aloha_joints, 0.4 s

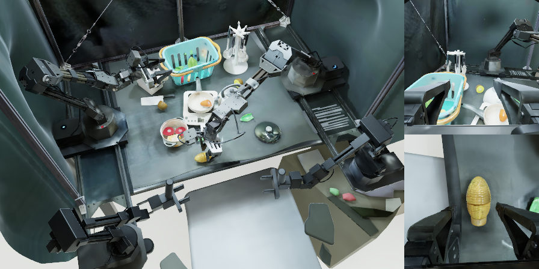R joints 25 48 -34 -2 57 29, -261 91 35, -12 29 -95, 99 -2 -13, 59. L joints 21 -31 76 16 -48 -13, 75 153 237, 16 -99 2, -99 -15 3, 68. Camera -905 315 1212, 53 -17 -83, -30 -95 0
[0.369, -0.545, 1.329, 0.283, -0.829, -0.224, 1.00, 0.433, 0.835, -0.588, -0.042, 0.995, 0.503, 0.87]

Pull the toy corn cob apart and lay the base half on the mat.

[0.369, -0.545, 1.329, 0.283, -0.829, -0.224, 1.00, 0.434, 0.853, -0.582, -0.044, 0.989, 0.505, 0.85]
